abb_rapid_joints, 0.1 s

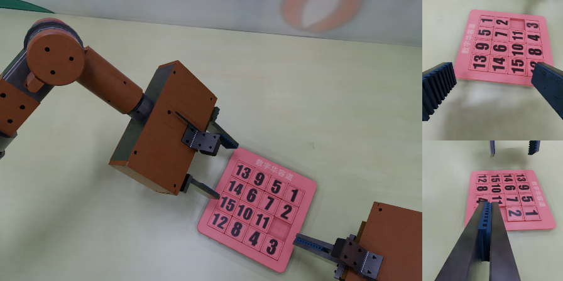R joints 78 -101 -80 -118 39 87 -70, 275 -98 76, 38 67 -64, 87 -49 1, 0. L joints -114 -90 133 -91 -56 89 58, 395 19 56, -26 -63 -73, -93 36 2, 80. Camera 242 41 556, 37 -2 -93, -1 -100 1
T_ROB_R: MoveAbsJ [78.2,-101.2,-80.4,-117.8,38.9,87.4,-69.5], vmax, fine, tool0;
T_ROB_R: g_MoveTo 0.0;
T_ROB_L: MoveAbsJ [-114.0,-89.7,132.6,-91.3,-55.8,88.9,58.5], vmax, fine, tool0;
T_ROB_L: g_MoveTo 79.5;

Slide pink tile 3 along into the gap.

T_ROB_R: MoveAbsJ [77.6,-101.1,-80.7,-117.4,38.7,87.1,-69.8], vmax, fine, tool0;
T_ROB_L: MoveAbsJ [-114.9,-90.3,132.7,-90.1,-56.4,89.0,60.1], vmax, fine, tool0;
T_ROB_L: g_MoveTo 79.0;
